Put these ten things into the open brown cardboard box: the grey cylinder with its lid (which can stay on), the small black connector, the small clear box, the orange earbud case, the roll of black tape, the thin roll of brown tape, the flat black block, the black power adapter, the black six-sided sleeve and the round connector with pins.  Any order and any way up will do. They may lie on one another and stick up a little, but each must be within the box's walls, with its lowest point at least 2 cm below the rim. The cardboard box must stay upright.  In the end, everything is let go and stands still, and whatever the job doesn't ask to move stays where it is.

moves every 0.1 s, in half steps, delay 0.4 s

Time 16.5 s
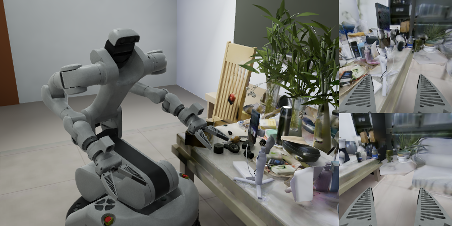C520 R471670512565538434429500429119e377617642 L561667604566536434430497428119e446613720 E500530

B522499490
B522499491
B523499491
B523500491
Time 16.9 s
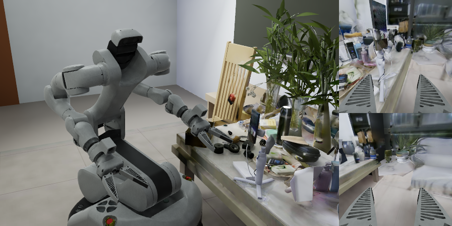C520 R472670508564538433428500431119e381617640 L564667599565536433429497430119e451613716 E500530

B523500490
B518500493
B512500496
B507500498
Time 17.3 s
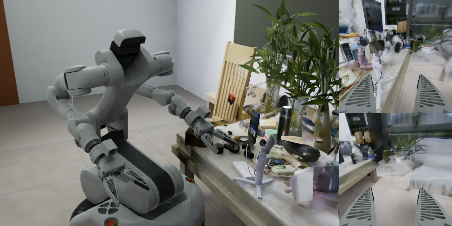C520 R473670504563538432427500432119e384617638 L567667593564536432428497431119e456613713 E500530

hold
hold
hold
hold
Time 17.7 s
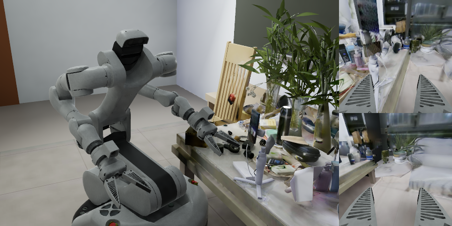C520 R475670501562538431426500433119e387617636 L569667589563536431427497432119e460613710 E500530

L500500530507506501460
L499502559514512502460
L494506568517514505460
L493508570519512506460
L495508572519512506460e509428525
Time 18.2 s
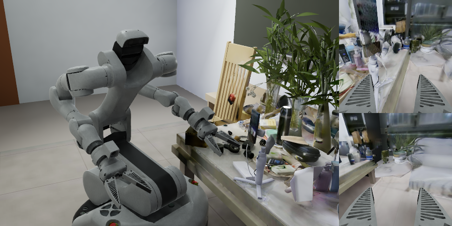C520 R475670501562538431426500433119e387617636 L570666591562537431426499433101e460610711 E500530

L498508569517514505483e515430525
L498512567517516505500
L500512571517514505500
L501512569517512505500
